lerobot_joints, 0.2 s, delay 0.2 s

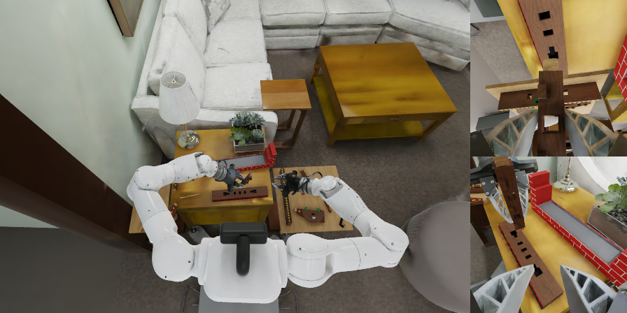R joints -50 -12 20 -98 52 -2 35, 418 -192 213, 39 72 -58, 88 -47 0, 35. L joints -1 -57 41 -80 117 7 34, 434 -25 173, -1 -69 -72, 100 -8 6, 24. Camera -98 8 1389, 50 1 -87, 0 -100 -1
{"right_j1.pos": -49.8, "right_j2.pos": -12.5, "right_j3.pos": 20.1, "right_j4.pos": -97.5, "right_j5.pos": 51.6, "right_j6.pos": -2.0, "right_j7.pos": 35.5, "right_grip.pos": 32, "left_j1.pos": -0.7, "left_j2.pos": -56.5, "left_j3.pos": 40.6, "left_j4.pos": -80.3, "left_j5.pos": 117.3, "left_j6.pos": 6.8, "left_j7.pos": 33.6, "left_grip.pos": 22}

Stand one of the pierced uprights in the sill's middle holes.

{"right_j1.pos": -52.4, "right_j2.pos": -11.1, "right_j3.pos": 18.4, "right_j4.pos": -96.1, "right_j5.pos": 53.1, "right_j6.pos": -1.1, "right_j7.pos": 29.9, "right_grip.pos": 32, "left_j1.pos": 7.9, "left_j2.pos": -55.0, "left_j3.pos": 39.6, "left_j4.pos": -73.8, "left_j5.pos": 115.3, "left_j6.pos": 17.1, "left_j7.pos": 33.6, "left_grip.pos": 0}
